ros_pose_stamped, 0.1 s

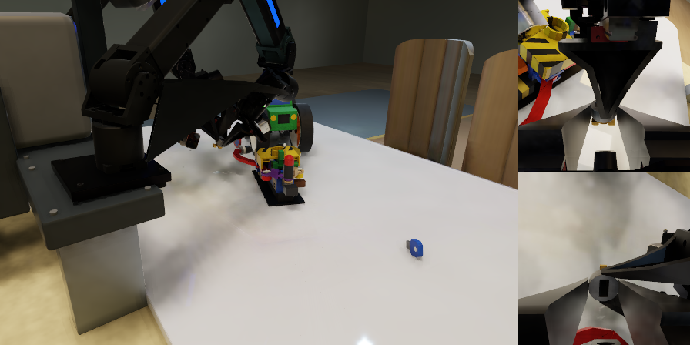R 313 0 123, -47 45 -76, 2 86 51, 27. L 313 12 120, -7 -86 -50, -88 -18 44, 27. Camera -146 -737 383, 56 74 -37, 79 -61 0
right_pose: {position: {x: 0.3128, y: 0.0002, z: 0.1226}, orientation: {x: 0.055, y: -0.936, z: -0.256, w: 0.237}}
right_gripper: {position: 0.0270}
left_pose: {position: {x: 0.3126, y: 0.0121, z: 0.1196}, orientation: {x: 0.733, y: -0.460, z: 0.230, w: 0.445}}
left_gripper: {position: 0.0268}

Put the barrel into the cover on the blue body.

right_pose: {position: {x: 0.3148, y: 0.0011, z: 0.1231}, orientation: {x: 0.058, y: -0.937, z: -0.256, w: 0.229}}
right_gripper: {position: 0.0154}
left_pose: {position: {x: 0.3133, y: 0.0120, z: 0.1204}, orientation: {x: 0.733, y: -0.459, z: 0.232, w: 0.445}}
left_gripper: {position: 0.0154}
